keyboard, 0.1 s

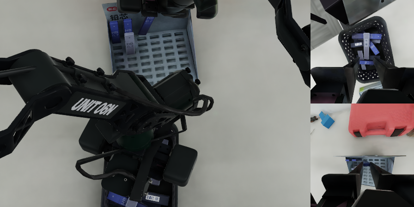R 7 689 502, -30 88 38, 95 26 15, 17. L -16 739 201, 6 99 -10, -93 9 37, 32. Camera 838, 1 92 40, 100 -1 0

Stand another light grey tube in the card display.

R> a1 f2 w1 x17 L> f1 s1 q1 j1
